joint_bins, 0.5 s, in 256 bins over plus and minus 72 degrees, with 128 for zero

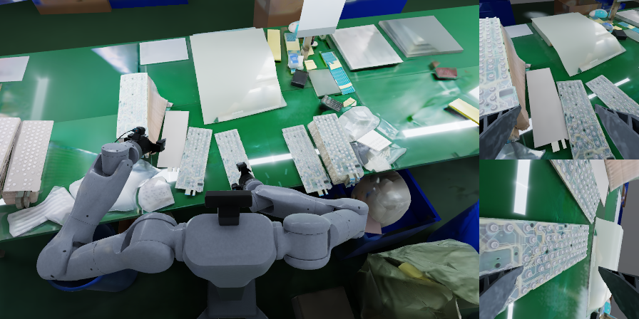R joints -56 -41 9 -118 -34 50 16, 406 -43 81, 77 28 -57, 53 20 82, 82. L joints 109 -23 -114 -125 -83 51 12, 450 293 283, 76 -23 -60, -27 -96 3, 83. Camera -198 -6 1216, 51 -3 -86, -2 -100 2

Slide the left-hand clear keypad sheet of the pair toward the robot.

127 125 131 131 126 127 131 254 128 128 128 128 128 128 128 255
